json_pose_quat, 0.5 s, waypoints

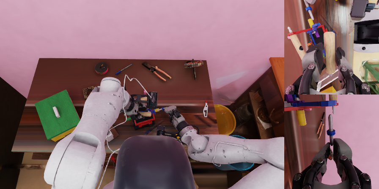R 455 -136 192, 85 45 -27, 28 5 96, 5. L 400 0 266, 0 -50 -87, -100 4 -3, 22. Camera 78 14 1111, 45 -2 -90, -1 -100 1
{"right": {"position": [0.455, -0.136, 0.192], "rotation": [0.290, 0.440, 0.664, 0.531], "gripper": 0.005}, "left": {"position": [0.400, 0.000, 0.266], "rotation": [0.176, 0.667, -0.700, 0.186], "gripper": 0.022}}

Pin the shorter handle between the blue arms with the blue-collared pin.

{"right": {"gripper": 0.000}, "left": {"position": [0.405, -0.034, 0.229], "rotation": [0.176, 0.659, -0.708, 0.184], "gripper": 0.000}}
